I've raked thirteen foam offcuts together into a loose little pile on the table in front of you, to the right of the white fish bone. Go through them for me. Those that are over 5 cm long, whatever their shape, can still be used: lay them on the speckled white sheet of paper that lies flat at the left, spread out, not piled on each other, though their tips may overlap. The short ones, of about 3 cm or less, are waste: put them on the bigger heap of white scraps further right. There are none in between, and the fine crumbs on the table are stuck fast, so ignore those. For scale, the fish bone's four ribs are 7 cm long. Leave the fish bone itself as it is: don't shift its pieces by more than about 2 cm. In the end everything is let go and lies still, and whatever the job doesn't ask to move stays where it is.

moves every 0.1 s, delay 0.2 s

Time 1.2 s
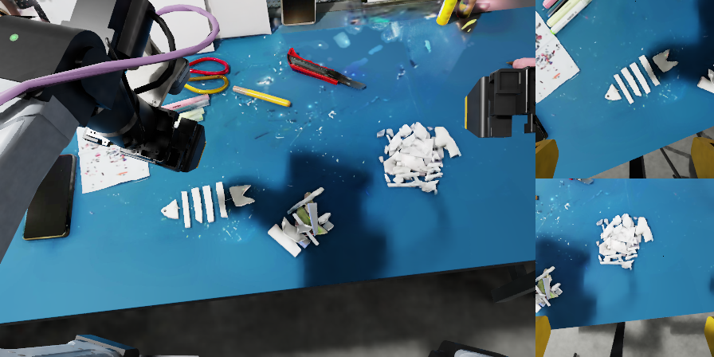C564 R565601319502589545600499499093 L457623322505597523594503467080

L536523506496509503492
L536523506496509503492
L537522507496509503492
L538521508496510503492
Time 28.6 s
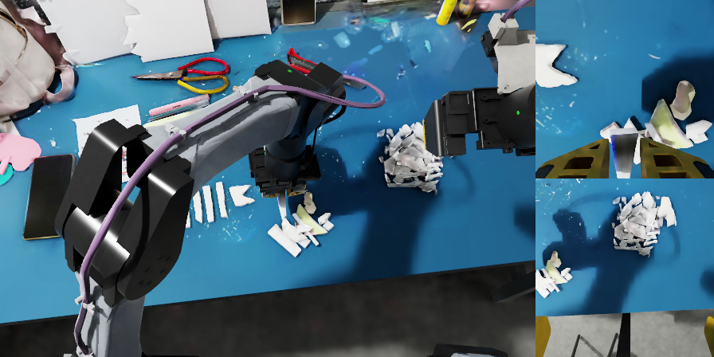C564 R555611317498594535600500505093 L496665320496599490599505513015

R482518500498505499492 L462495517504501497500
R482518500498505499492 L461494516504501497500
R481519500497505499492 L461493516504501497500
R480520500497505498492 L461492517504501497500
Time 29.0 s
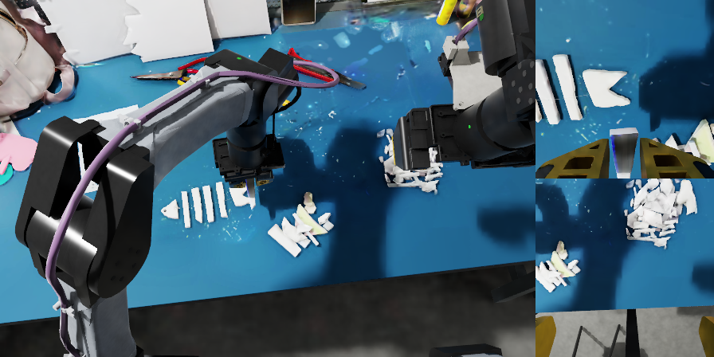C564 R547617316499596529600499505084 L483665325498599490599504516015

R479522500496505498492 L461493517504501498500
R480525501495505498492 L461494516504501498500
R480526502494505498492 L461494515504502498500
R480526502494505498492 L461494515504502498500
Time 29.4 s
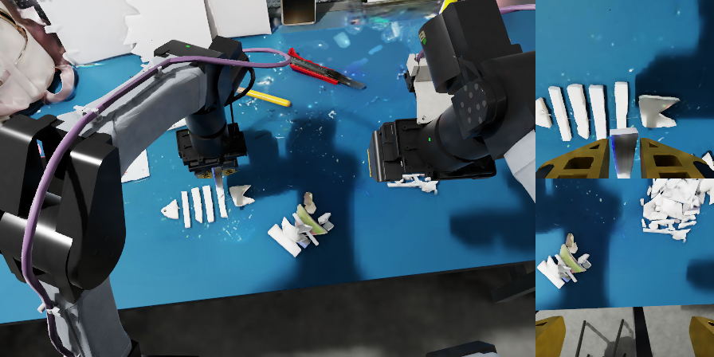C564 R540622314499597526600499506074 L471664329499599490598503519015

R479526501495505498492 L460493515504502498500
R479526500495505498492 L460493516505502499500
R479526500495505498492 L461493517505502499500
R479527501494504498492 L461493519505501499500
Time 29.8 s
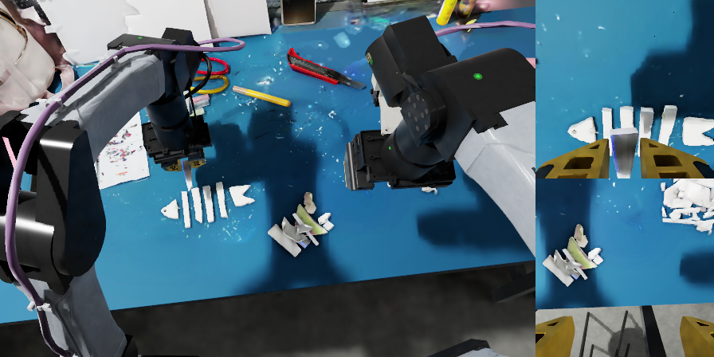C564 R531630313500598518600499506061 L455665333500599489597503522015

R479528500494504498492 L461493521505501499500
R479528499494504498492 L460494522504501499500
R479528498494504498492 L460499520
R479528498494503498492 L459504517500502499500
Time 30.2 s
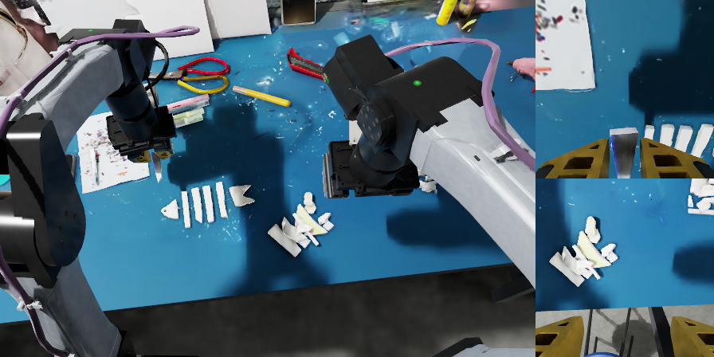C564 R524637313500599513600499506050 L444663337501600492597501525015

R479530497493503498494 L460507513498501499500
R479531496493503499500 L460507511
R481530496493503499500 L461510511498501499500
R483529495493503499500 L462514510
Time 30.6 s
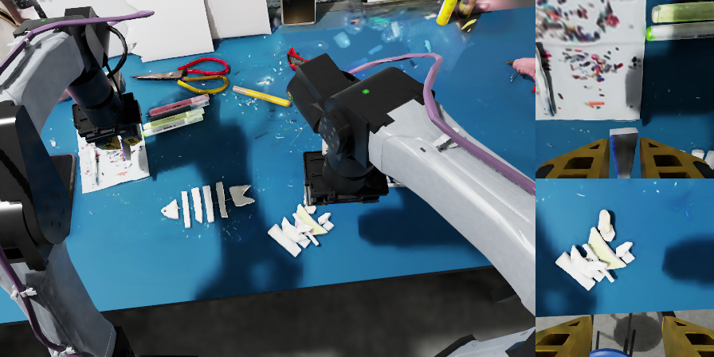C564 R516645313502600507600497506039 L428662344501600496596500528015

R486526495493503500500 L470523508497501499500
R488525495493503500500 L477530506497501499500
R491523494494502500500 L488532505
R492522494494502499500 L494531507
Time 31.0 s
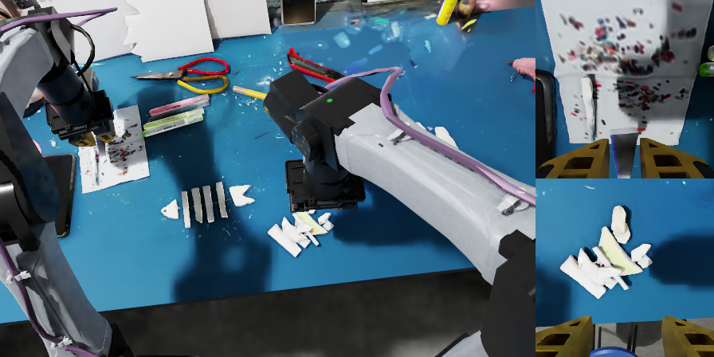C564 R511653313503600502600497505039 L416666347501600494595501530015

R494520493495502499500 L497528507
R495519494496502499500 L499527504
R497518493496502499500 L499523503
R498517494496501499500 L499518503
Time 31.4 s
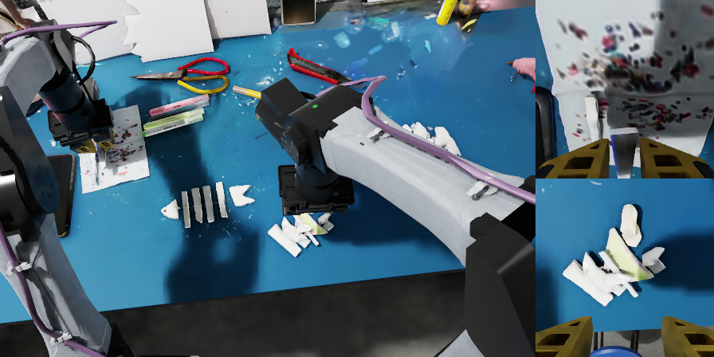C564 R509657313503600500600497505039 L414672347501600493596501529015

R499516494496501499500 L499514503501500499514
R499515494496501499500 L499512502500500499512
R500515493496501499500 L499511501500500499507
R500515493496501499500 L500508500
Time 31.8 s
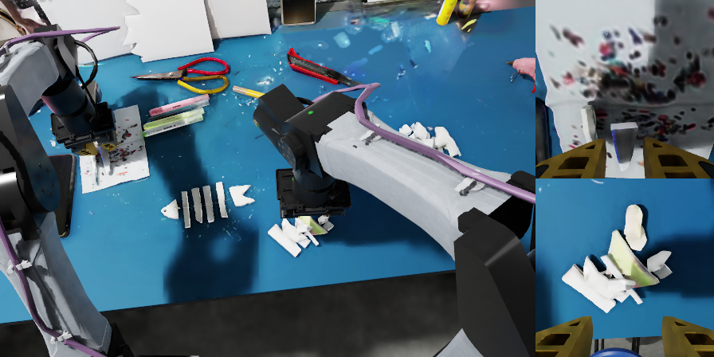C564 R508660313503600500600497505039 L414675348501600494596501529023

R500515492496501499500 L500497500
R500515493496501499500 L500487501
R500514493496501499500 L500479501
R501513493496501498500 L500473501
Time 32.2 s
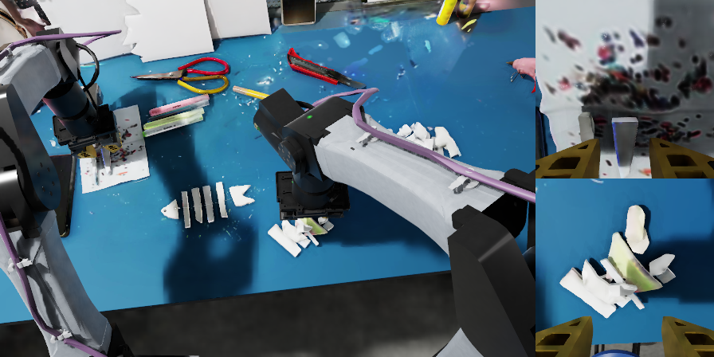C564 R508662313502600500600498505039 L414676348501600494596501529027

R501512492496501498500 L500470500
R501511492496501498500 L501473497
R502511492496502498500 L501474496
R502510493496502498500 L501474496
